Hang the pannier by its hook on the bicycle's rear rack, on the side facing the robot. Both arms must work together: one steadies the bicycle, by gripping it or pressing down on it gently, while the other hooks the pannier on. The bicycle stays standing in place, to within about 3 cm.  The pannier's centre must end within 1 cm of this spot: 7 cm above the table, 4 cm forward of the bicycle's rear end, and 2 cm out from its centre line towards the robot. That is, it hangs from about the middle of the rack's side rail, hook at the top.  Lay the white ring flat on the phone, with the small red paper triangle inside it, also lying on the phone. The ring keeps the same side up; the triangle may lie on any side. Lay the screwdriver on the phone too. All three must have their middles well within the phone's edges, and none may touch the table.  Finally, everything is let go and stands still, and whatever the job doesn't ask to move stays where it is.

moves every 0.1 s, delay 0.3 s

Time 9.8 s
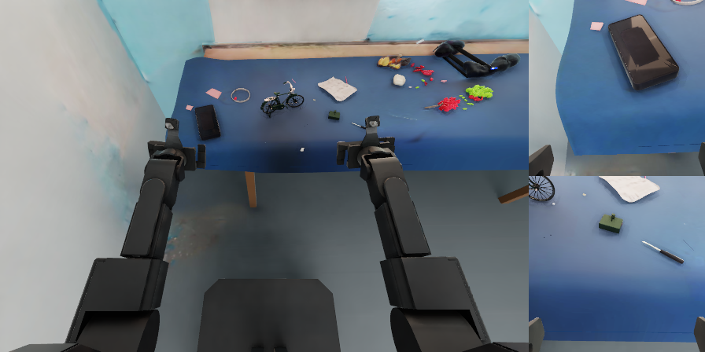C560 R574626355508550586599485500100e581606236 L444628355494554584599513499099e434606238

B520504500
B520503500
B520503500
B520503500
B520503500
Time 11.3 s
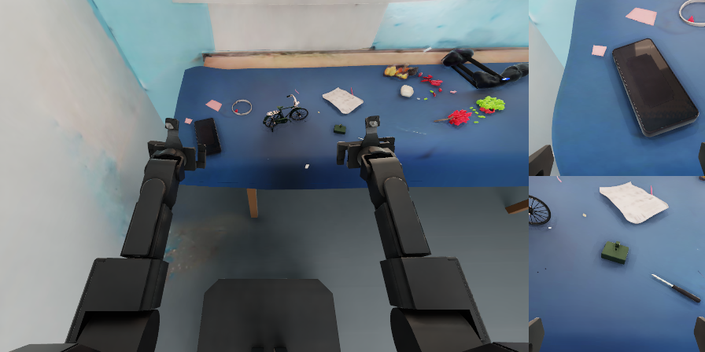C560 R572626352507550586599485501100e580606234 L442629351493554584599513501099e434606233

B520504500
B520504500
B520503500
B520503500
B520503500
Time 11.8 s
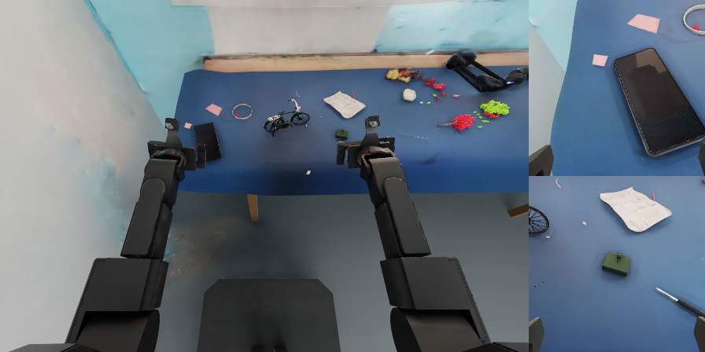C560 R569628353506550586599485502100e579607234 L439630350492554584599513502099e432607232

B520503500
B520503500
B520503500
B521503500
B520504500
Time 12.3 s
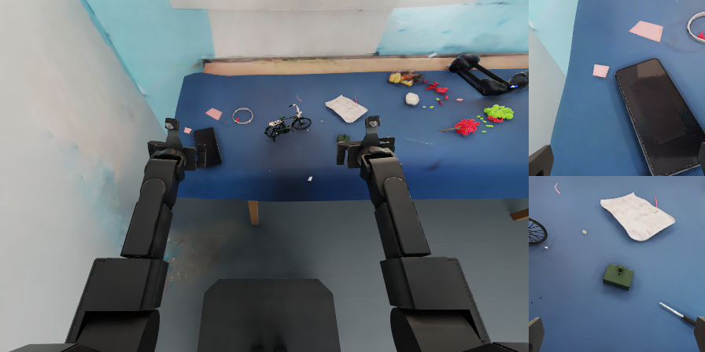C559 R570626357506550586599485502100e579606239 L440629355492554584599513501099e433606238

B520504500
B520504500
B520503500
B520503500
B520503500
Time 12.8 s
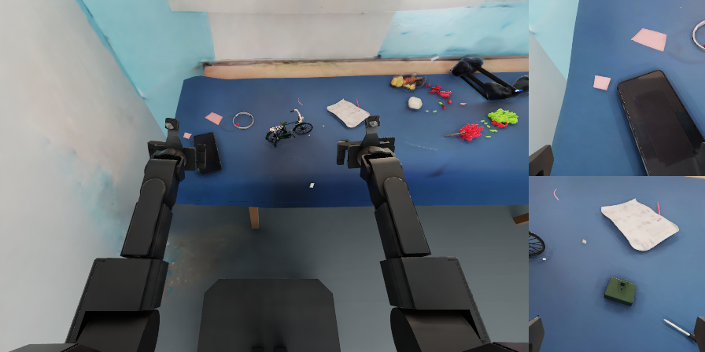C560 R569626352507550586599485501100e576606234 L439629352493554584599513500099e430606234

B520503500
B520504500
B520504500
B520504500
B520503500
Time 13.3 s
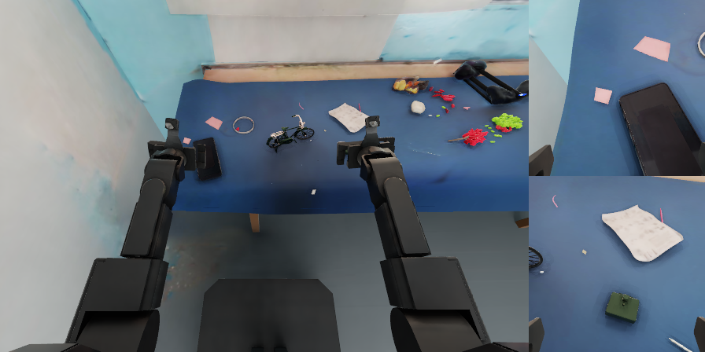C559 R573625354506550586599485502100e582605236 L443628352492554584599513501099e436605235

B520503500
B520503500
B520503500
B520503500
B521503500
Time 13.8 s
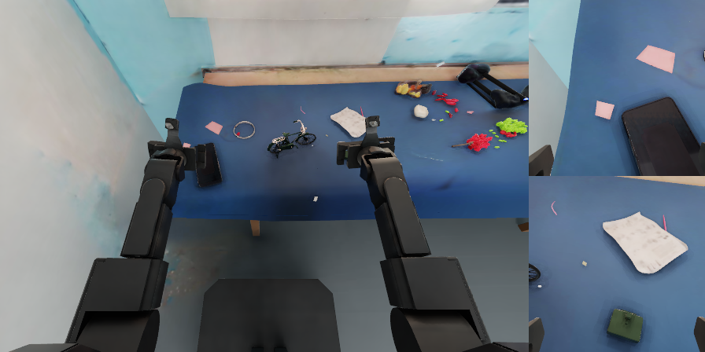C560 R570626354507550586599485501100e578606235 L440629352493554584599513500099e432606235

B521503500
B521504500
B520504500
B520504500
B520503500
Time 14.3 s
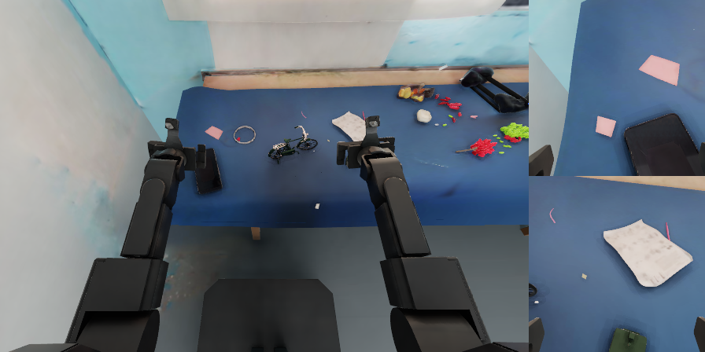C560 R569630355507550586599485501100e577610236 L439633354493554584599513500099e431610236

B520503500
B520503500
B520503500
B520504500
B520504500
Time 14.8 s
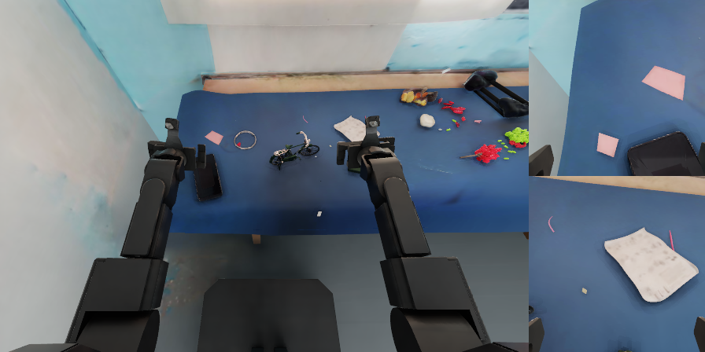C560 R569628353506550586599485502100e579608235 L439631350492554584599513502099e432608233

B520504500
B520503500
B520503500
B520503500
B520503500
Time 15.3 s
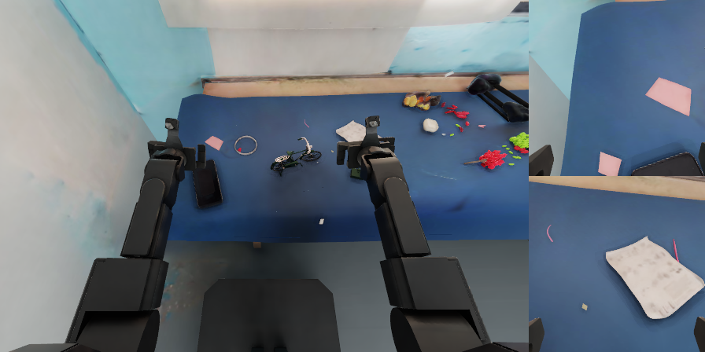C560 R570628356506550586599485502100e579608238 L440631353492554584599513501099e433608236

B520503500
B520503500
B520504500
B520504500
B520504500
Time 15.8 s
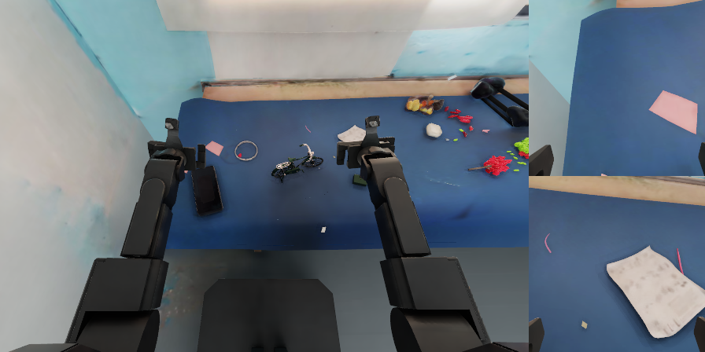C560 R572625353506550586599485501100e580605235 L442628351492554584599513501099e434605234

B520503500
B520503500
B520503500
B520503500
B520503500
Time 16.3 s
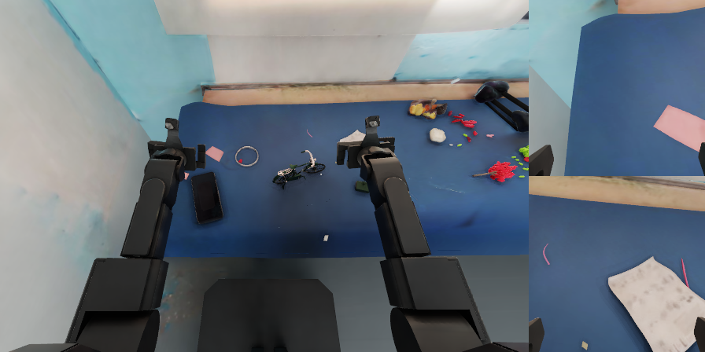C560 R569622353506550586599485501100e577602235 L439625352492554584599513501099e431602235

B520503500
B520504500
B520504500
B520504500
B520503500
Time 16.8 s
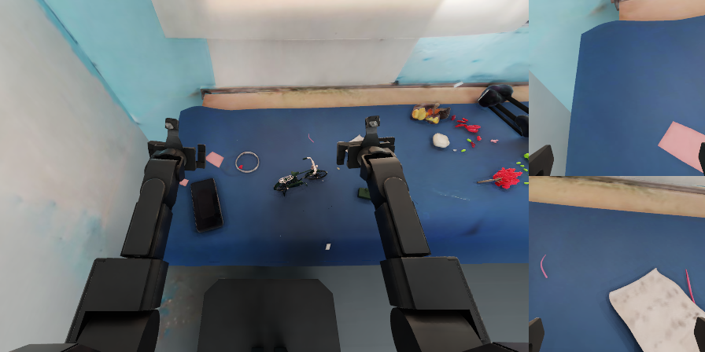C560 R569630355508550586599485499100e575610236 L439633356494554584599513499099e429610239

B520503500
B520503500
B520503500
B520504500
B515503500
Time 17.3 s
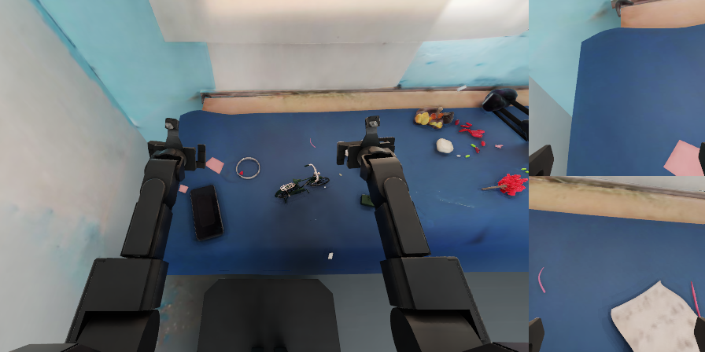C560 R570625354506550586599485502100e579605235 L440628352492554584599513501099e433605234

B511502500
B506502500
hold
hold
hold
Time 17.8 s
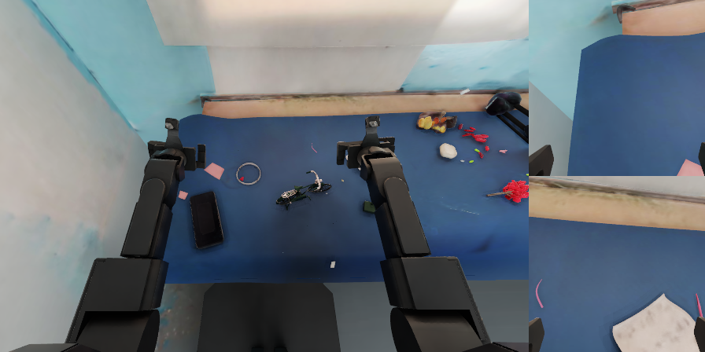C560 R572627351507550586599485501100e580606233 L442629350493554584599513501099e434606233

hold
R501500498497501501495 L506500496500503500495
R502501495494502501495 L511501493500506499495
R504499492491503502492 L518502485500511498492
R505497489488504504492 L523503480501515498492
R505492489488504505492 L524501477501517499492
R504489490488504505492 L524500477501517499492
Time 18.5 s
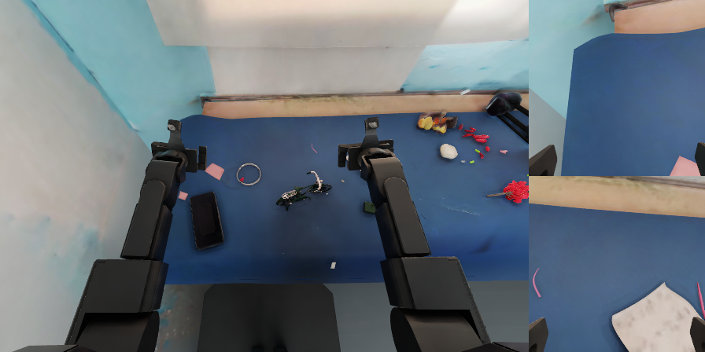C560 R573630349508558581599485501093e580606233 L445631348498555583599511495093e433606231

R502488496494503503492 L516496485502512500492
R503488496494503503492 L518498484501513499492
R503493490488504504495 L524498481501516498492
R503490496493504503500 L516500483501512500492
R502488498493503503500 L517501482501512499492
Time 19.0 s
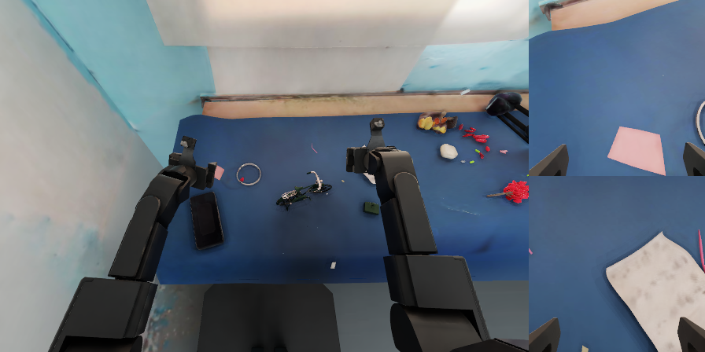C560 R576633341509577563600491497077e580606234 L458634339522554581595507470077e428605225

R502493491488504504500 L523500480501516498492
R503492496493503504500 L517501483500512500492
R503493496493503504500 L516502482500512500492
R505496489487504504500 L524501479501517498492
R505495495492504503500 L517502483500513499492
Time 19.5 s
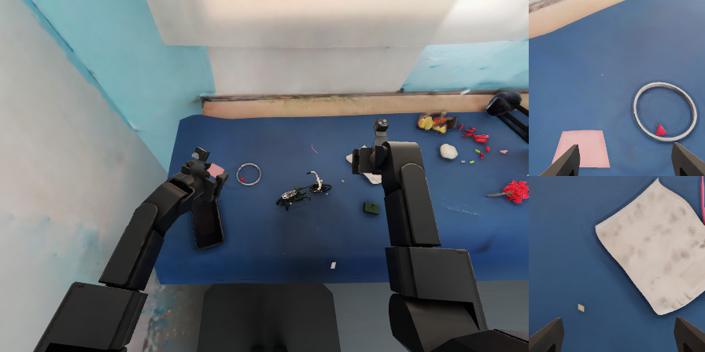C560 R578634335508590543600495492073e580606237 L470635331543552574585504448061e423603223

R506496496492504502500 L515504483500512500492
R507501488486504503500 L522504480500515498492
R506500493490503503500 L515507483499512500492
R526499489487498492500 L514506485499512500492
R512501486485504501500 L519504484501515499500
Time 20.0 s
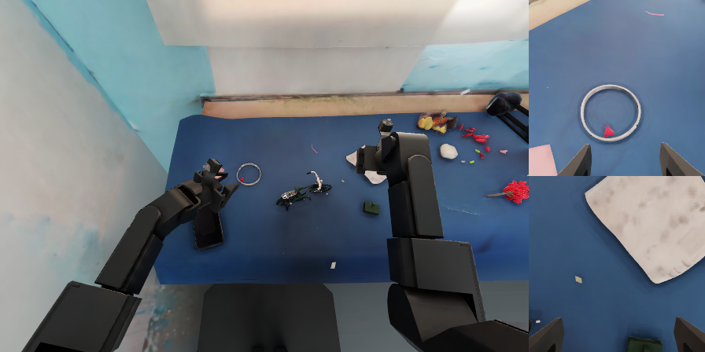C560 R577634330500597525599504484073e584603241 L481636322561549562570503429045e419602224

R513500490489498494500 L515503488501512499500
R512501490489501499500 L510506489500510501500
R505503489488503502500e522467523 L509506488500510501500
R512501491489501498500 L510505489500510501500
R515497497494502498500 L503504495500506502500
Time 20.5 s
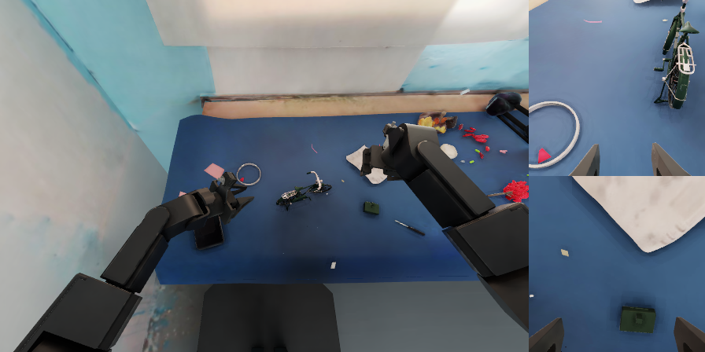C560 R581634325498600504598503479073e613584253 L493638313575546547553500415035e418601227

R508500495494502500500e509482511 L500503496500504502500
R505500492492502501500e510479513 L501503495500505501500
R513499494493501498500 L503503494500506501500
R511499496494502499500 L501504497501505502500
R506500496496502500500 L498502499501502502500
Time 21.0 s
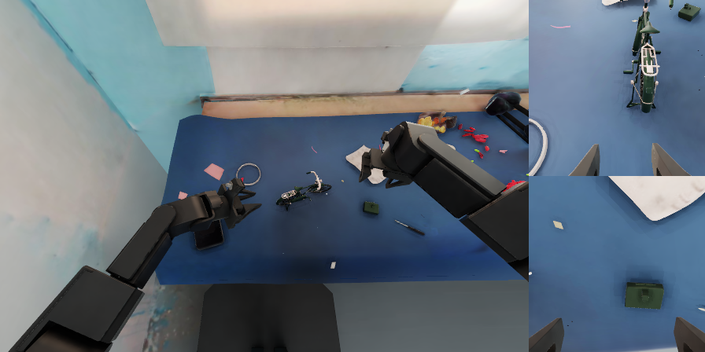C560 R581636320493599487597504476073e618575260 L498639309581545538542499409035e417600230

R507499496495501500500 L497503498500502502500
R508499494493502500500e507481511 L499502496500503501500
R512499496494502498500e507480511 L499502496500503501500
R511498497496502498500 L497502499
R508499496496502500500 L496502501
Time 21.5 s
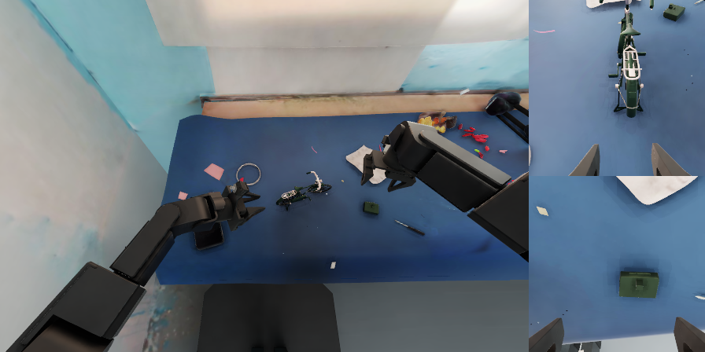C560 R582636318491597478596503474073e620571263 L501639307584544533537499407035e417600232

R506499497 L495501501
R506499499e504489504 L495501501
R505498499e504489504 L495500501
R508497500 L495501501
R506497500 L496500501
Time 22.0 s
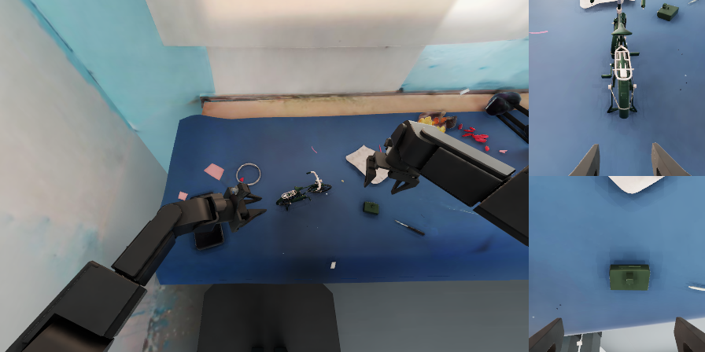C560 R583637316489595472596502472073e621567266 L502640306584544532536499407035e418600232

R505497501 L495501501
R504498500 L495500501
R505498500 L495501501
R504498500 L495501501
R504498500 L495501501
R504497500 L495501501
R504497500 L495501501
R504498500 L496500501
R504498500 L497500500
R504497500
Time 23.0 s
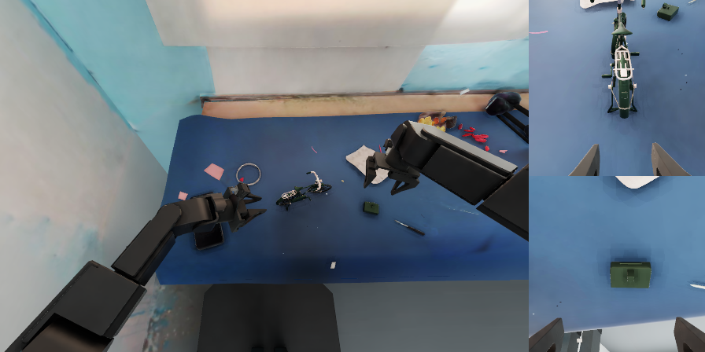C560 R583637316489595471596502472073e622565267 L501640306584544531535499406035e417600232

R504498500
R505505497
R506512494
R506520490
R505525486e500498501
R504517489e501492505
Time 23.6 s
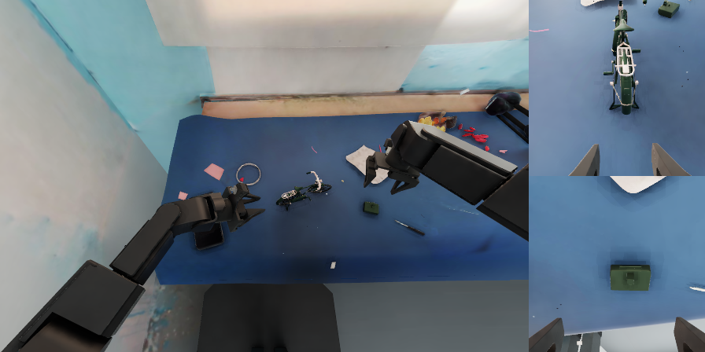C560 R584637317490596473596502472073e622565267 L501640306584545531535500406035e417600233

R506512493499499497500
R508509500
R506508498
R503508497e499495505
R502510495e499494506
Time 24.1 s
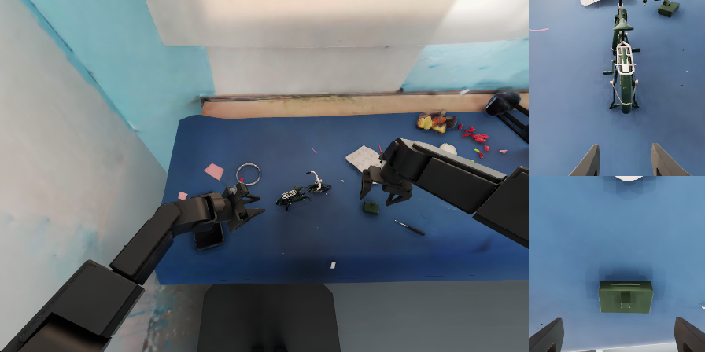C560 R584647312491595471596501472073e621566267 L500640306584545531535500406035e417600233

R504509495
R503506500
R502503500
R500504498
R498506498
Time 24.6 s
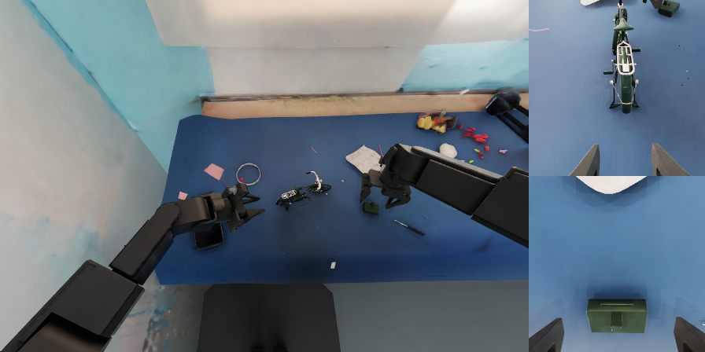C560 R585651311491596472596500471073e621566268 L500640306584545531535500406035e417600233

R497507497e497498506
R497505497e497497506
hold
R500498503
R500498503
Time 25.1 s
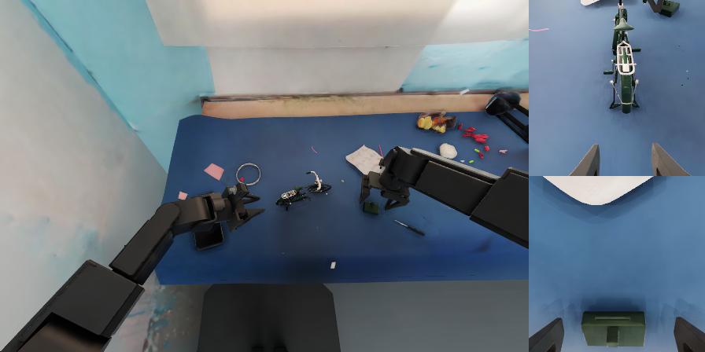C560 R585654310491595472595501470073e620566269 L500640306584545531535500406035e417600233

R500498503
R500498502
R500498502
R500498502
R499498502
R499498502
R499498502
R499498502
R499498502
R499498502
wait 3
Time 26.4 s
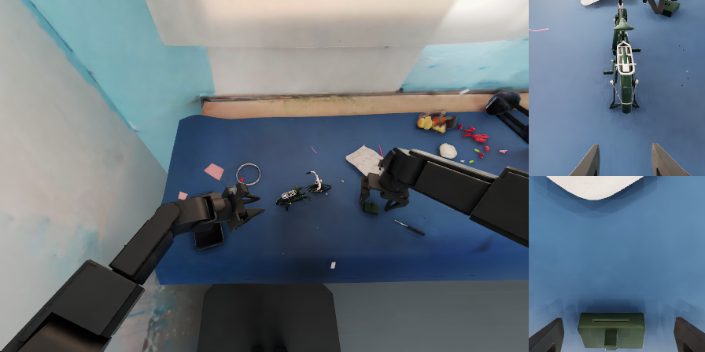C560 R586654310491595471596500471073e620565270 L500640306584545531535500406035e417600233

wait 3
R500499500500500500495
R500499500500500500495
R500499500500500500492
R500499500500500500492
R500499500500500500492
R500499500500500500492
R500499500500500500492
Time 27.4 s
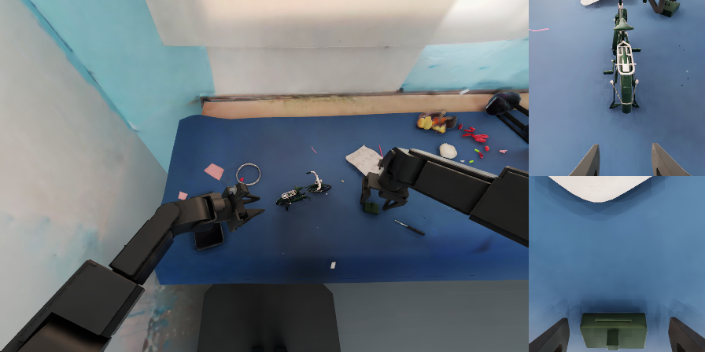C560 R585654311491595471596500471063e620565270 L500640306584545531535500406035e417600233

R500499500500500500492
R500499500500500500492
R500499500500500500492
R500499500500500500492
R500499500500500500492
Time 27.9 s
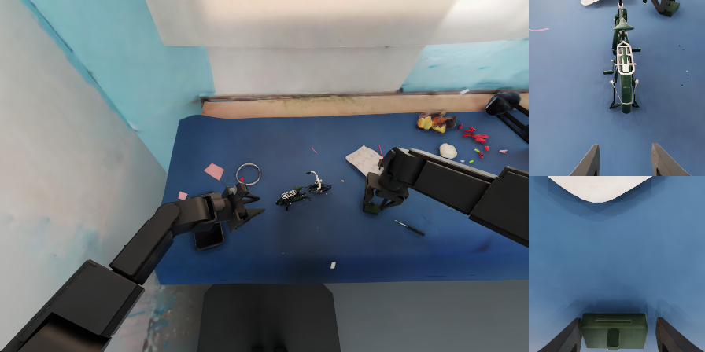C560 R585654311491595471596500471047e620565270 L500640306584545531535500406035e417600233

R500499500500500500492
R500499500500500500495
R500499500500500500506
R500496499502501499500
R500492499505501499500
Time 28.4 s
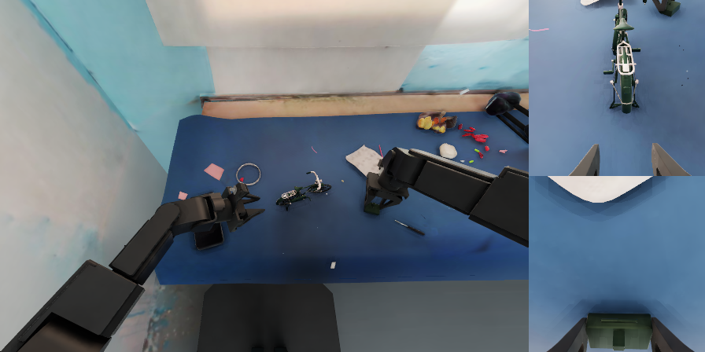C560 R585654311491595471596500471041e620565270 L500640306584545531535500406035e417600233

R500487497510501498500
R500482492513501497500
R501483486514503495500
R498486486514504494500
R493488486514504495500
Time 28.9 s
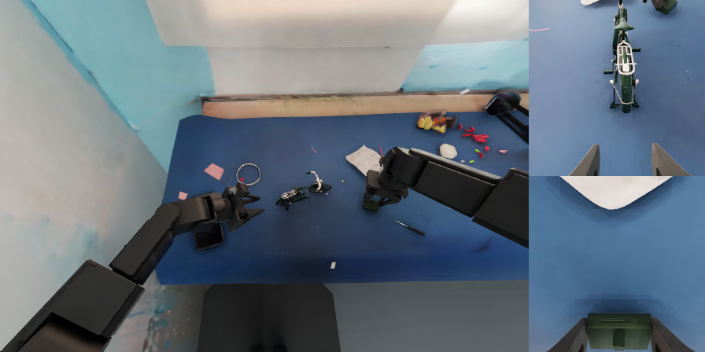C560 R585652312494598482595500468041e621565268 L500640306584545531535500406035e417600233

R493489487515504494500
R496490486515505494500
R495491485514506494500
R493492485514506494500
R489493486514505495500
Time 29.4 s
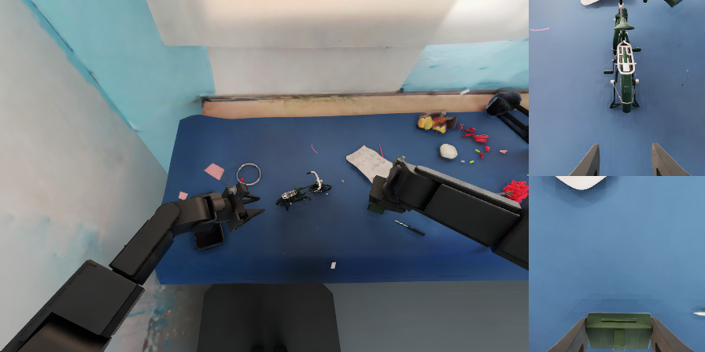C560 R587648309509599509590496457041e625569257 L500640306584545531535500406035e417600233

R484495486514505497500
R487496486514506496500
R490496485515506495500
R490497485514506495500
R490498484512507494500
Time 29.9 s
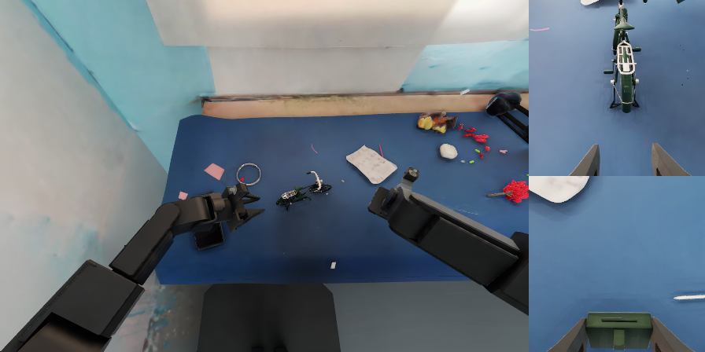C560 R588645305527591533583496444041e622579244 L500640306584545531535500406035e417600233

R491498486511508492500e468528469
R490500487511508491500e463528468
R491507482509509492500
R496509481508509489500
R500508483509510489500
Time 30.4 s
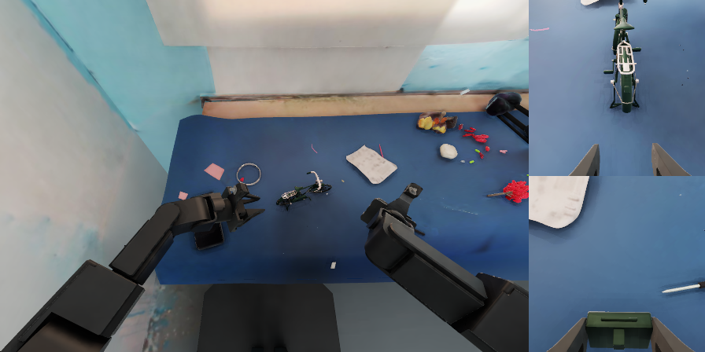C560 R586642301546572552575499434041e609593230 L500640306584545531535500406035e417600233

R498509484508509490500
R498510483507509490500
R500509486506508491500e453510469
R501510487505508493500e455507473
R500512486502507496500
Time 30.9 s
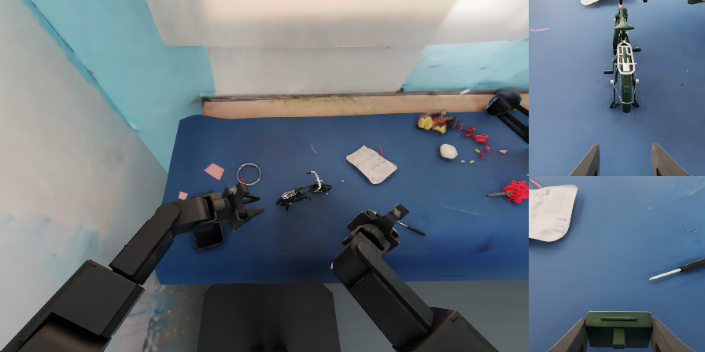C560 R583643296566550556565500424041e589604216 L500640306584545531535500406035e417600233

R502510489501504496500
R504507492501502497500
R504510490
R501511491
R502510493
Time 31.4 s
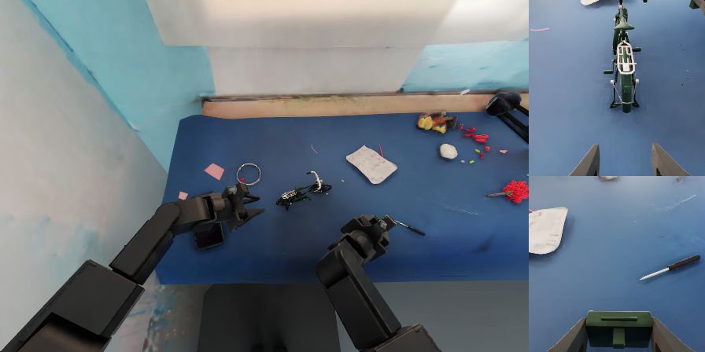C560 R582645294576535555558502418041e573608208 L500640306584545531535500406035e417600233

R502510494e493499494
R501509494e493499495
R501506493
R502504494
R503501495
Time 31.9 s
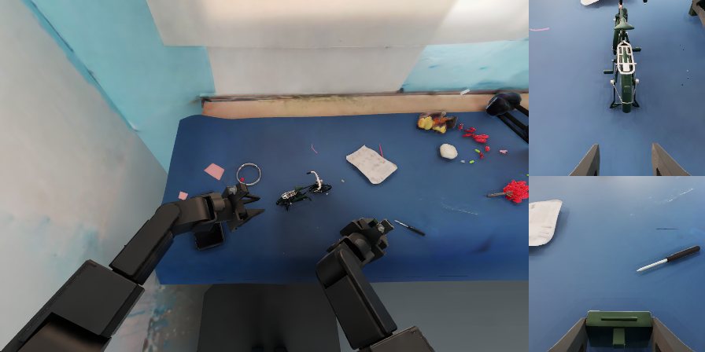C560 R583649294576535554557502418041e570608206 L500640306584545531535500406035e417600233

R502501495
R502501495
R502501495
R502501495
R502501495
R502500496
R502500498
R502499499
R502499499
